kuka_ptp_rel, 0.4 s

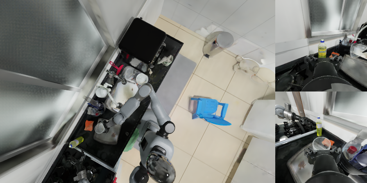R joints -149 -61 99 109 102 -15 20, 503 136 262, 46 68 -57, 83 -56 0, 97. L joints 117 -1 -64 -85 -78 1 37, 583 427 287, 77 -54 -34, -57 -82 0, 101. Camera 310 -274 1572, 4 -7 -100, -87 -50 0

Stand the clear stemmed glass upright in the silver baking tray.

R: PTP_REL {A1 0.10, A2 0.01, A3 0.13, A4 0.18, A5 0.38, A6 -0.04, A7 0.55}
R: GRIP(101.8)
L: GRIP(101.5)
